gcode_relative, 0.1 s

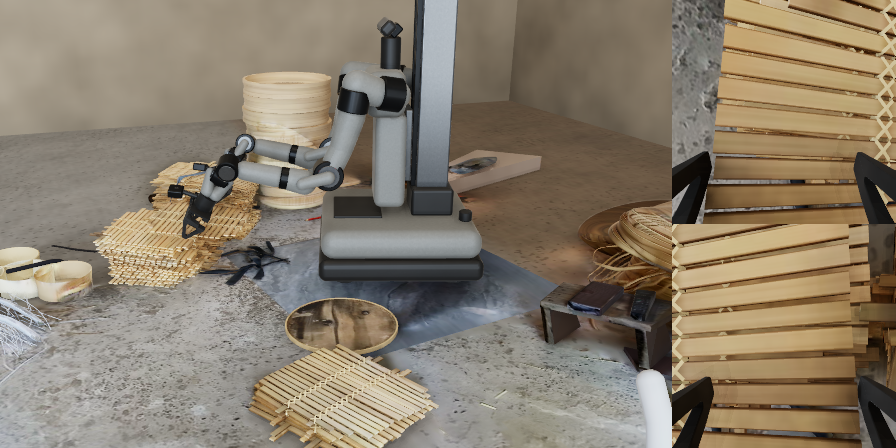R 619 -92 179, 56 15 -82, -10 -97 -24, 90. L 635 154 190, 56 -20 -80, 0 -97 24, 90. Base. Camera 201 2099 908, 0 -94 -34, -100 0 0

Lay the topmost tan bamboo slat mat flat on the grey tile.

T1 G91 G1 X0.0 Y0.0 Z0.0 A0.0 B0.0 C0.0 S89.3
T2 G91 G1 X0.0 Y0.0 Z0.0 A0.0 B0.0 C0.0 S89.1
M100 (base) -4.6 1.6 -0.1
